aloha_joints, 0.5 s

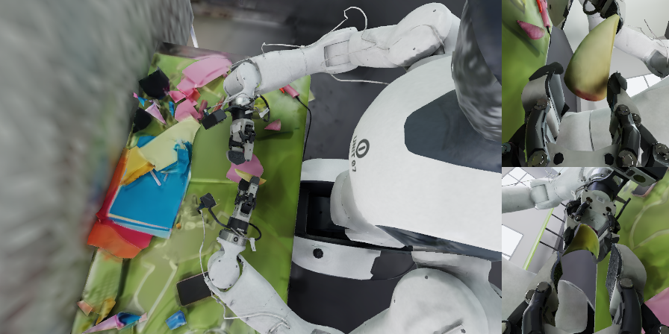R joints -56 -54 52 -84 26 -38 69, 361 -24 180, -15 99 -3, 62 7 -78, 49. L joints 57 -54 -41 -81 -42 -31 -68, 323 28 159, -18 -98 4, -23 8 97, 44. Camera 304 177 869, 4 -26 -97, -99 -14 0
[0.997, -0.935, -0.713, -1.413, -0.729, -0.544, -1.190, 0.37, -0.972, -0.949, 0.904, -1.469, 0.451, -0.657, 1.197, 0.41]

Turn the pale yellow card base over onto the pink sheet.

[0.997, -0.935, -0.713, -1.413, -0.729, -0.544, -1.190, 0.28, -0.988, -0.962, 0.900, -1.499, 0.404, -0.644, 1.153, 0.40]
